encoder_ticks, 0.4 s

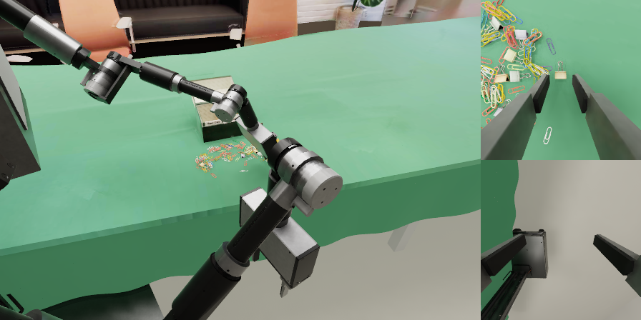R joints 119 -74 -83 -106 17 137 -3, 385 -413 125, 0 2 -100, 2 -100 -2, 82. L joints -136 -116 153 -36 -9 67 -60, 670 -37 34, 41 -2 -91, -4 -100 0, 28. Camera 152 -666 680, 42 65 -63, 84 -54 1
3405,1201,1099,838,2237,3607,2017,82,505,730,3786,1642,1942,2814,1367,28

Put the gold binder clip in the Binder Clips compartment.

3405,1201,1099,838,2237,3607,2017,82,521,733,3830,1663,1982,2759,1317,27
